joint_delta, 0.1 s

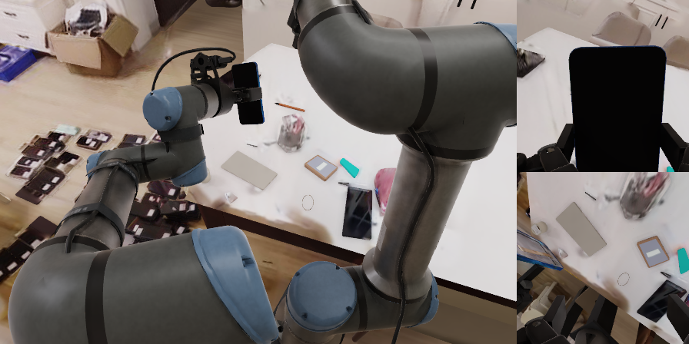R joints -143 -105 -66 -112 103 -12, 264 -703 368, 4 31 -95, -68 -69 -26, 88. L joints -135 -131 -77 -9 49 1, 381 -585 271, -3 -89 -45, -92 -15 36, 75. Camera -10 -6 818, 33 -53 -78, -85 -52 -1

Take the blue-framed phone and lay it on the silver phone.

L475457577347588381460
